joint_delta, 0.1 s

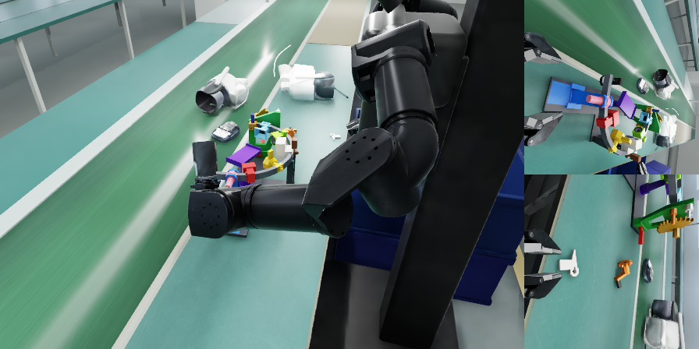R joints 67 -45 7 -75 -39 -55 12, 68 -442 44, 83 23 -50, 27 -96 0, 25. L joints 25 75 -3 -105 42 -1 -49, 359 301 201, 26 -79 -55, -94 -33 3, 64. Camera 52 989 788, 21 -79 -57, -97 -26 0

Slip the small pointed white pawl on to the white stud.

R470503508504501517501516 L500500500500500500500499
